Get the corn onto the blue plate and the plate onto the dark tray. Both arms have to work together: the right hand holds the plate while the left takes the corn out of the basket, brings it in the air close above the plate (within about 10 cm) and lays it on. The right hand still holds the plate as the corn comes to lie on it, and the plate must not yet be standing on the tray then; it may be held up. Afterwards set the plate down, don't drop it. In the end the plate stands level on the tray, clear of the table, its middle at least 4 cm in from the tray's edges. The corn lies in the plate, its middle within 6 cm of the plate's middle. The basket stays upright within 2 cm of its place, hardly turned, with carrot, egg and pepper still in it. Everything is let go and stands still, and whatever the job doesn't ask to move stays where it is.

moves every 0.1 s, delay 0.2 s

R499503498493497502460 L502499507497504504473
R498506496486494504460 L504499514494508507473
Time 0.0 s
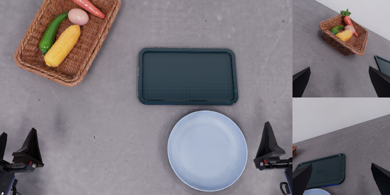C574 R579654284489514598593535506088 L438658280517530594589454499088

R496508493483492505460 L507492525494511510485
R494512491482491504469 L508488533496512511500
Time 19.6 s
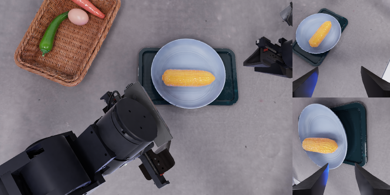C574 R568663316443582506581557485039 L512632275551580533550503414064

hold
hold
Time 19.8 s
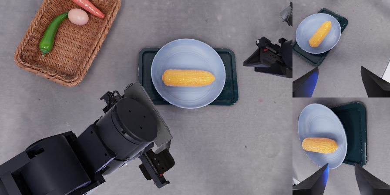C574 R568663316443582506581557485039 L512632275551580533550503414064

hold
hold
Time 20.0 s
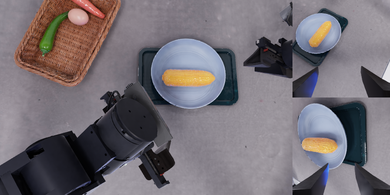C574 R568663316444582506581557485039 L512632275551580533550503414064

hold
hold
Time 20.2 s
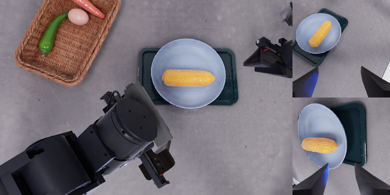C574 R568663316444582506581557485039 L512632275551580533550503414064

hold
hold
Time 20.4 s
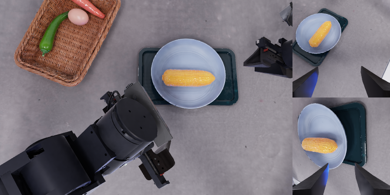C574 R568663316444582506581557485039 L512632275551580533550503414064

done
